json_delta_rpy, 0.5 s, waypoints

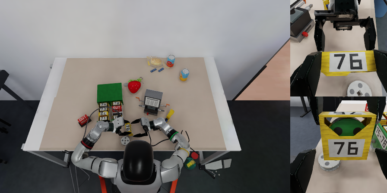R 251 52 99, -23 95 -21, 97 23 -2, 79. L 247 77 138, 20 -86 -48, -97 -24 2, 62. Camera -108 -15 1107, 51 1 -86, 5 -100 2

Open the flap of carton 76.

{"right": {"position": {"x": -3.9, "y": 15.7, "z": -5.3}, "rotation": {"roll": -0.7, "pitch": 0.5, "yaw": -0.1}}, "left": {"position": {"x": 0.2, "y": 0.2, "z": 0.3}, "rotation": {"roll": 0.0, "pitch": 0.0, "yaw": 0.1}, "grip": 0.70}}
